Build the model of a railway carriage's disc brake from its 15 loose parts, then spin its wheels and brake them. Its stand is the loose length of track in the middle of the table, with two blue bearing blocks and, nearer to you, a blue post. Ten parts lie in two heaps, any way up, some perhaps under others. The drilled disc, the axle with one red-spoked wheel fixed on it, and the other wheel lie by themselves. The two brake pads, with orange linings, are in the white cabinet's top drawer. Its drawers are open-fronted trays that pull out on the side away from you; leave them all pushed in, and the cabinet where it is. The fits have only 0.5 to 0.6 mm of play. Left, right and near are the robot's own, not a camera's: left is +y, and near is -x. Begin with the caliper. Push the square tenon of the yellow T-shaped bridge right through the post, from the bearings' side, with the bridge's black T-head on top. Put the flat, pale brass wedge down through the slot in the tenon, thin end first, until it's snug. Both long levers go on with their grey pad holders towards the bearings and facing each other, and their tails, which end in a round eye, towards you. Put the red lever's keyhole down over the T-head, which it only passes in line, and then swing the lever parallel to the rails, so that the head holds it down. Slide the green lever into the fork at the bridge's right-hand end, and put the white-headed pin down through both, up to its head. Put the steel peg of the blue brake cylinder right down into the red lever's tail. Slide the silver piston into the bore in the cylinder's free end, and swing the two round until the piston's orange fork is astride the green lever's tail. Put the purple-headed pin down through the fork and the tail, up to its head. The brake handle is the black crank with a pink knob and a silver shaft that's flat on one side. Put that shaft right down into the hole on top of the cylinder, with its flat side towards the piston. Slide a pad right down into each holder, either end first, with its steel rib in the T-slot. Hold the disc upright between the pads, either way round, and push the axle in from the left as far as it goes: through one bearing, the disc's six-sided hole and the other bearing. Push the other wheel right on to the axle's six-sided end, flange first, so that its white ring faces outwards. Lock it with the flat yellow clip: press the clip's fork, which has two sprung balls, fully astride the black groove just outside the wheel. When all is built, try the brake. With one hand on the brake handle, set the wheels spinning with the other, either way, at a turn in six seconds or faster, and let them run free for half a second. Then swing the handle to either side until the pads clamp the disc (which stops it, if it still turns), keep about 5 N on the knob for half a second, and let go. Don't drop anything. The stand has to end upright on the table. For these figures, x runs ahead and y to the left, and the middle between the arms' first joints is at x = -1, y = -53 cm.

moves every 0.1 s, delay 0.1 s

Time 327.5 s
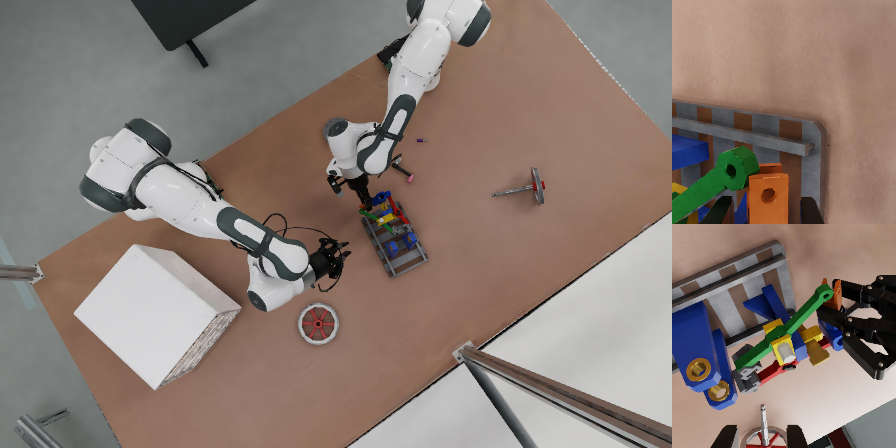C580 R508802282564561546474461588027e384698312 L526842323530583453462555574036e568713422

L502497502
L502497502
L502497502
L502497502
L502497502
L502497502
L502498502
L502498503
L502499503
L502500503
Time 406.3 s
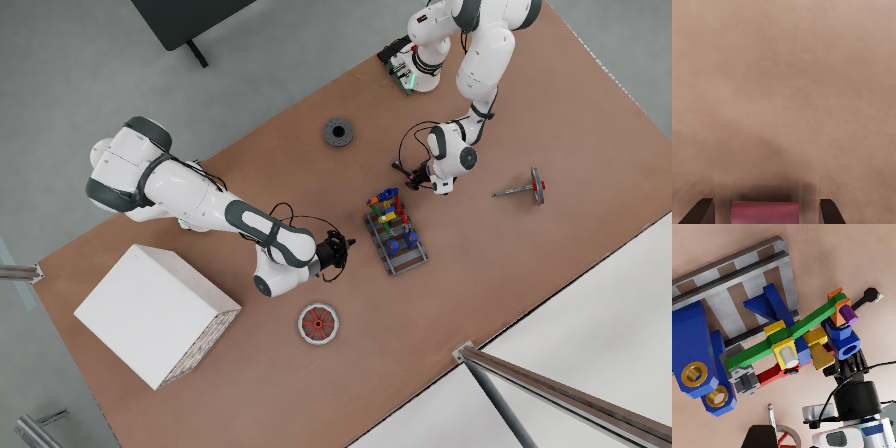C580 R512805288567562542479462590000e386698313 L570865358467594509450490414038e597710424

L500500500500500500461
L500500500500500500467
L500500500500500500467
L500500500500500500467
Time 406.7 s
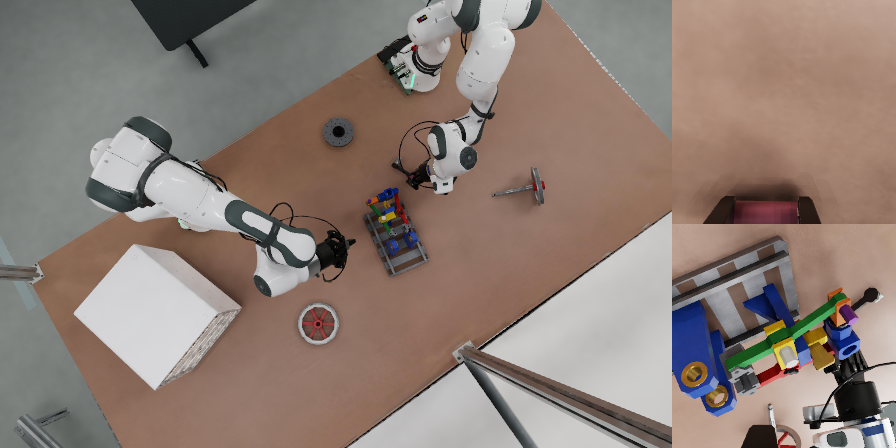C580 R512805288567562542479462590000e386698313 L570865358467594509450490414034e597710424

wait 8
R501496504504499502533 L500497500
R502491508508498504533 L500494500
R504481517517494508531 L500483500
R506472523524491511517 L499472499
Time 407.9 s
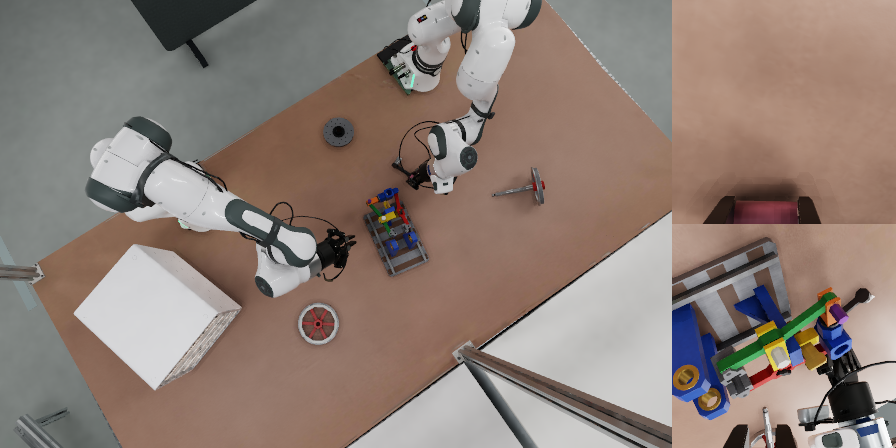C580 R512803291563561548479455587030e386698312 L571864358467594509449491414034e596709426

R509462530533489515500 L494455495499498499490
R514458534539487518500 L489443490497496498490
R517462533540486517500 L479432482495493497490
R519467528538487516500 L471427476493490496490
